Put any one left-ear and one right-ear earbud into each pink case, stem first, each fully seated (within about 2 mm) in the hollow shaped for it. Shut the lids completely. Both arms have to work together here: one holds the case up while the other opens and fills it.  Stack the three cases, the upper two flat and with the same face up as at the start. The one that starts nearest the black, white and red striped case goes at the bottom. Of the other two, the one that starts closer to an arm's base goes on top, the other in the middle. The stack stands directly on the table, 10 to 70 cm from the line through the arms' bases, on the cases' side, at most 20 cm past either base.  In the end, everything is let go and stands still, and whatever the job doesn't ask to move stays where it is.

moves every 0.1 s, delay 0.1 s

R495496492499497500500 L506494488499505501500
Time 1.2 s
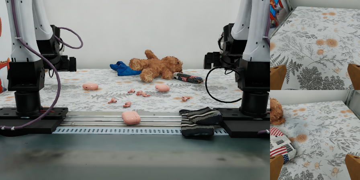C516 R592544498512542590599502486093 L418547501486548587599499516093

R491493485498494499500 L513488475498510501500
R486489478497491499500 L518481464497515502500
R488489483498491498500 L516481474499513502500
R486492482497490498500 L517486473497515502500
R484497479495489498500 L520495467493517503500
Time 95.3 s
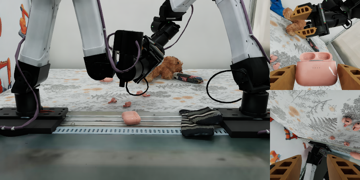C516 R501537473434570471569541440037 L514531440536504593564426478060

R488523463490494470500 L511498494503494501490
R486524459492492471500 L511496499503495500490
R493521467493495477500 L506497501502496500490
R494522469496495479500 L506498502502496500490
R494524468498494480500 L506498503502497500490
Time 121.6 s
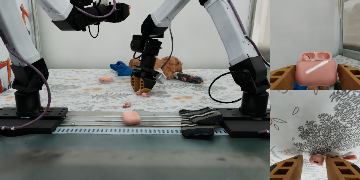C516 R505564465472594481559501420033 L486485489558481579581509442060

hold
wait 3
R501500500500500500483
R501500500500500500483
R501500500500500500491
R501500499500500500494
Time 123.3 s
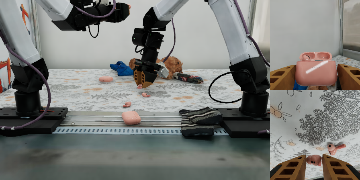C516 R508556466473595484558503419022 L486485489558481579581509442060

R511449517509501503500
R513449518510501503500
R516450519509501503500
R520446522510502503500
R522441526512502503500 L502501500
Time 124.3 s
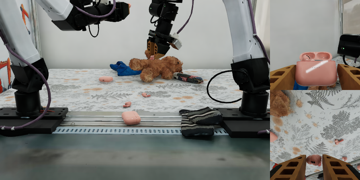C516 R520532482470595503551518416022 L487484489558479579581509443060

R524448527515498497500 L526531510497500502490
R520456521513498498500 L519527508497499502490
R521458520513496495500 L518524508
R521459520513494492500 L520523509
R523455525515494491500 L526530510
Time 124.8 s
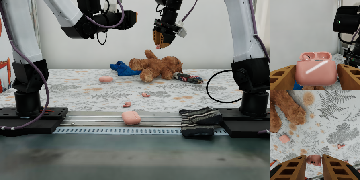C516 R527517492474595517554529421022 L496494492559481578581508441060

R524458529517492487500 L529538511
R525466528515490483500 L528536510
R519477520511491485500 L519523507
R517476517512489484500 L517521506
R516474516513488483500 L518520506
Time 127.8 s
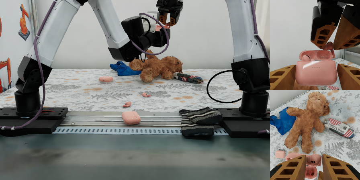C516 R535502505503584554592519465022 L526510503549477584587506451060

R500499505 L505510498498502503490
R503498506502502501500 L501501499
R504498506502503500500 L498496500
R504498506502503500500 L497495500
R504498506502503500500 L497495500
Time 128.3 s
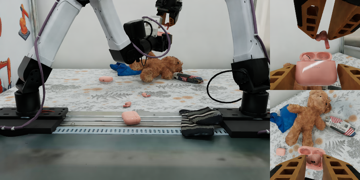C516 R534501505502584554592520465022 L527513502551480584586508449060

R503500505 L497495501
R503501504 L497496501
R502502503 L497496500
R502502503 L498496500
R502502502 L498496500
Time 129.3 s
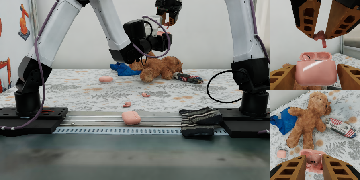C516 R535501506503583555591520464022 L527512502552479583586508449060

L499498500
L499499500
hold
R502506497498502502500
R504511495497505503500
R501514492497504503500
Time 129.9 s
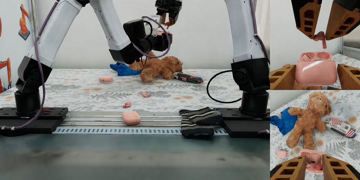C516 R535503506504584555590521462022 L527512502552479583586507449060

R498516489497502502500
R496511489
R494504489
R495500488 L499497500
R494499486 L500495499
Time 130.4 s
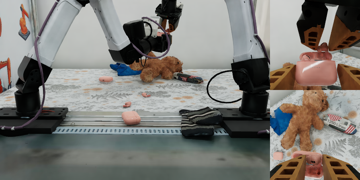C516 R535508506505585553589520458022 L527513502552481583586508449060

R494500485 L500494499
R494500484 L500494499
R494501484 L500494499
R494500484498497501500 L500494499
R494500484497497501500 L500494499
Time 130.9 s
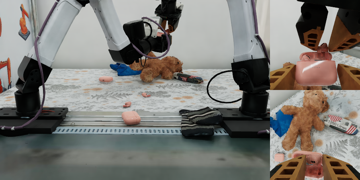C516 R535508506506583555588522458022 L527513502552481583586508449060

R494500484497497501500 L500494500
R494500484497497501500 L500494500
R495501485497497501500 L500495500
R496503487496497501500 L500495500
R500501493
R503500498
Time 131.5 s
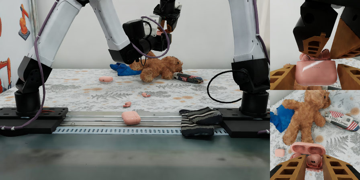C516 R533509502503585553589522460022 L527512502551479583586507449060

R503498500
R503499500
R503499500
R503499500
R502499500
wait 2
R501499500500500500514
R501499500500500500511
R501499501500500500506
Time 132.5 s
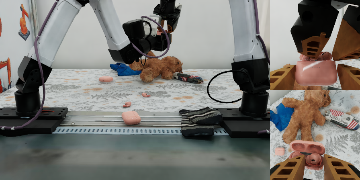C516 R533509501503585552589521460034 L527511502551479583586507449060

R500498502
R500498502
R500499502
R500499502
R500498502
R500498502
R500499502
R500498502
R500498502
R500499502
R500499502
R500499502
R500499502
R500499502
R500499502
R500499502
R500499502
R502494503
R503490504501501500500
R506479506
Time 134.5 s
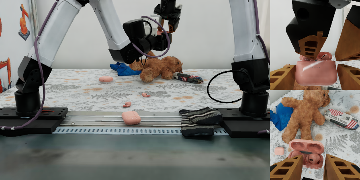C516 R533507502502584553589523460033 L527511502551479583586507449060

R508474505
R506484503498494502500 L490505500496505499490
R502501500495487505500 L481508500492511498490
R497520495493481508520 L474513498488517497490
R491519493496478512520 L472516495486521497490
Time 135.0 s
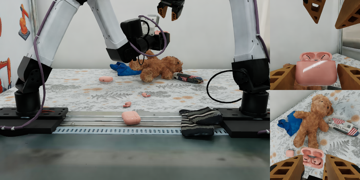C516 R537498505495583555588529463042 L522511504555481582583503445060

R484512494500476516511 L478519490485525497490
R478505498504475519500 L484524485483528497490
R472505501505475520500 L489525483483529497490
R469509502504474521500 L490524483482529497490
R462513502504475521500 L494521482483529497490
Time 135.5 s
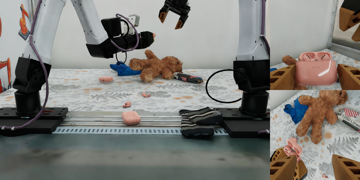C516 R535504503468581549587545481052 L511515505572489569568488427060

R460514501504476520500 L497518482484527497490
R464510500504480516500 L500516481487523498490
R467507500504483514500 L503514482489519499490
R471509500503486511500 L503512484490516499490
R474514499501487509500 L502511487491513500490
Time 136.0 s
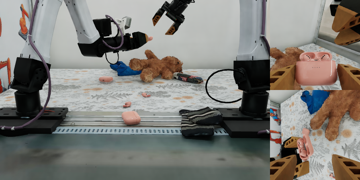C516 R526507504446572544580560498052 L509517503585493552549476416060

R477516498500489508500 L500509490493511500490
R478518497500490507500 L500507492494509500490
R480521497499490506500 L500506493495508499490
R481521497498491505500 L501505495495507499490
R481519498499491505500 L501504496495507499490
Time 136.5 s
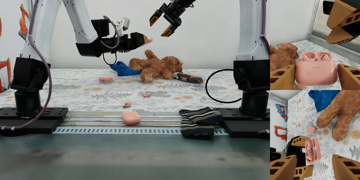C516 R522508503439568541575566503052 L509519501589495545542471414060

R481521498498491504500 L501505497496506500490
R484521497498492503500 L500506497496505500490
R485519497498493503500 L501508497497504500490
R487518496498493502500 L501508497497503501490
R487517496498494502500 L501507498497503501490
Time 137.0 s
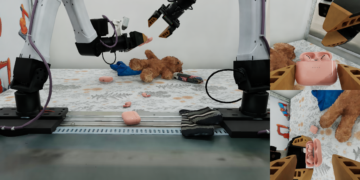C516 R520508504437566540574568505052 L509518501591495541538469413060

R488517496498494502500 L500507499497502501490
R488517496498494501500 L500507500
R489516496498494501500 L500506500
R492510497499496501500 L501505500
R495503498 L500505501
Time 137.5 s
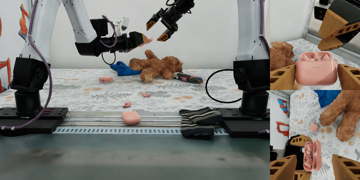C516 R518513503434566536573568506052 L509518500592496540536468413060

R498498499 L500505501
R499498500 L500504501
L500504501
L500504501
L500503501
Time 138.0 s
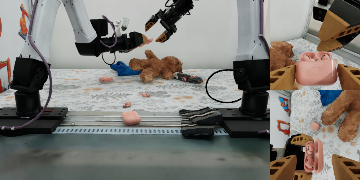C516 R517513503433565536572569508052 L509519500592496540536467413060

L500502501
hold
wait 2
R493507498499503502500
R486516496497505504500
R478519496497505504500
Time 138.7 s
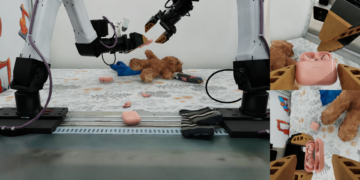C516 R515517501433566534571570507052 L509520501592496540537467413060

R476513500499505503500
R480498507502505503500
R484493510501506502500
R492490510500506500500
R494484510500505500500
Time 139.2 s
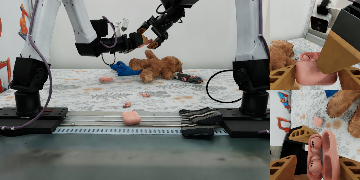C516 R508520498432565533570571505052 L509519501592496540537467413060

R499476512501505501500
R503472512501504501500 L501501498
R506473510501503501500 L500502499
R507471509501503502500 L500503499
R508470509501502502500 L500504499
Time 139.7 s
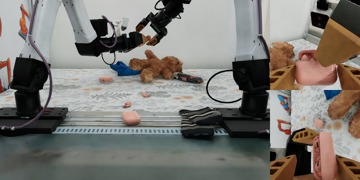C516 R508514500433566535571570503053 L509518501591495540537468413060

R509470508 L500504499
R509475507 L500504499
R506478507502501503500 L500505499
R503481506503501503500 L500505499
R503482506503501502500 L500504499
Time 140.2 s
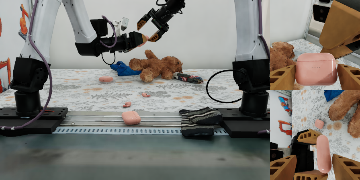C516 R509512500434566535571570502053 L509518501591495540537468413060

R503482506503501502500 L500504499
R503482506503501502500 L500504499
R502483506503500503500 L500504499
R500485505503500503500 L500503499
R499488503502500502500 L500503499
R499496501
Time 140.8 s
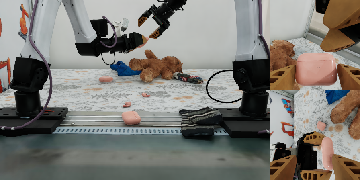C516 R509507502432564536569572503053 L509521501591498541537465414060

R501502499 L500496498
R501504499 L500495499503500499490
R501504499 L500495499503500499490
R501504499 L500494499503500499490
R501504499 L500494499503500499490
R501504499 L500494499503500499490
R502504499 L500494499503500499490
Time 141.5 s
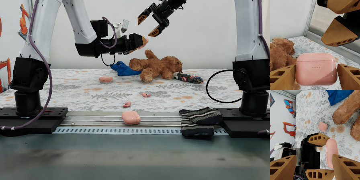C516 R509507502432564537569572504053 L509521501591498541537465414060

R502504499 L500495499
R502504499 L500496500
R502504499 L500497500
R502503499 L501498500
R501503500
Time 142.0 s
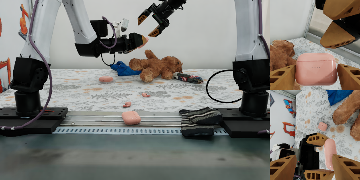C516 R510507502432564537570572503053 L509520501591497541537467413060

R501501500
hold
L487506500498496505490
L473513500496493511490
L472513500495492511490
